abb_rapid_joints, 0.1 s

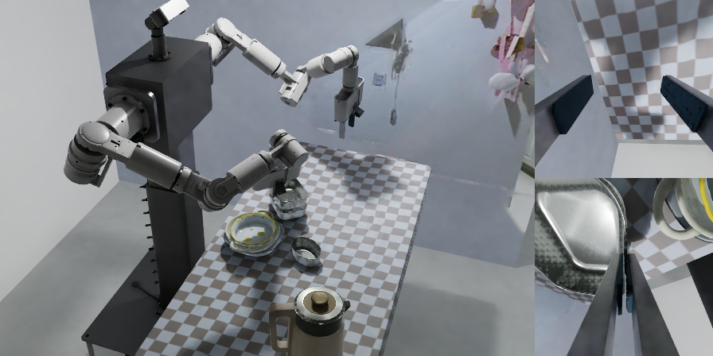R joints -29 102 32 -60 66 89 107, 336 62 109, -17 39 -90, -74 -66 -14, 2. L joints -138 -75 124 -92 -33 129 -24, 473 461 161, -2 16 -99, -19 -97 -16, 69. Camera 872 -1471 1280, -28 78 -56, 94 34 0
T_ROB_R: MoveAbsJ [-28.9,101.7,32.3,-60.2,65.9,89.4,107.1], vmax, fine, tool0;
T_ROB_R: g_MoveTo 2.2;
T_ROB_L: MoveAbsJ [-138.2,-74.9,123.9,-91.7,-33.4,129.1,-24.3], vmax, fine, tool0;
T_ROB_L: g_MoveTo 69.5;

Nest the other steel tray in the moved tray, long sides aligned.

T_ROB_R: MoveAbsJ [-30.6,105.8,30.5,-59.1,62.9,84.9,112.0], vmax, fine, tool0;
T_ROB_R: g_MoveTo 0.0;
T_ROB_L: g_MoveTo 70.2;
